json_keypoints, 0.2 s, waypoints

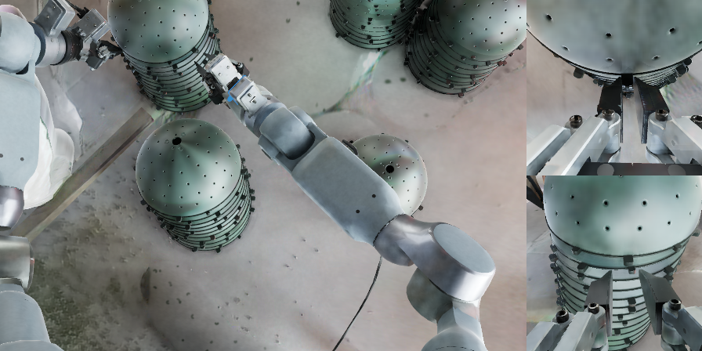R 636 233 252, 58 68 -45, 80 -58 16, 24. L 630 414 238, 45 -30 -84, -58 -82 -2, 10. Camera 145 10 1332, 25 5 -97, 19 -98 0
{"right": {"points": [567.1, 151.0, 305.9, 618.7, 245.6, 248.8, 653.9, 220.4, 255.6]}, "left": {"points": [576.6, 449.2, 339.8, 621.6, 401.6, 238.2, 638.7, 425.8, 238.7]}}

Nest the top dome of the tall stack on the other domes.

{"right": {"points": [580.6, 160.0, 298.7, 631.7, 255.3, 242.3, 667.0, 230.2, 248.9]}, "left": {"points": [576.7, 449.4, 339.8, 624.3, 405.5, 238.3, 635.9, 421.8, 238.6]}}
